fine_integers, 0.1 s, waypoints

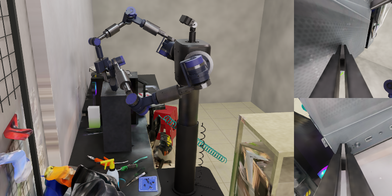R 531 -358 472, -17 0 -98, 49 86 -8, 0. L 443 -181 473, -13 -71 -70, -13 -68 72, 0. Camera 431 1775 1091, -10 -93 -34, -99 11 0
53098,-35828,47153,-7727,-28700,620,0,44278,-18088,47297,23329,-2175,-824,0

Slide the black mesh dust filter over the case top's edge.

53089,-35829,47043,-7638,-28711,697,0,44286,-17721,47196,23434,-2167,-883,0
